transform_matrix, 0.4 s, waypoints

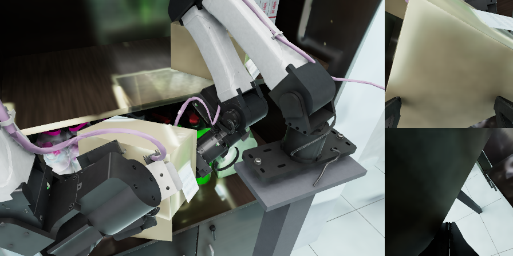R 142 -116 342, -4 86 -50, 81 -27 -52, 0. L 69 -29 453, 73 -51 -44, -61 -21 -76, 85. Camera -287 29 830, 72 -33 -61, -40 -92 3
right matrix: 0.582 0.812 -0.040 0.142 0.431 -0.265 0.863 -0.116 0.690 -0.519 -0.504 0.342; gripper: 0.000
left matrix: -0.298 -0.611 0.733 0.069 -0.831 -0.212 -0.514 -0.029 0.470 -0.763 -0.445 0.453; gripper: 0.085

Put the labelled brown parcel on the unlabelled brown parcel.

right matrix: 0.568 0.821 -0.055 0.134 0.458 -0.260 0.850 -0.120 0.684 -0.508 -0.523 0.324
left matrix: -0.269 -0.620 0.737 0.075 -0.817 -0.259 -0.515 -0.044 0.510 -0.741 -0.437 0.435; gripper: 0.084
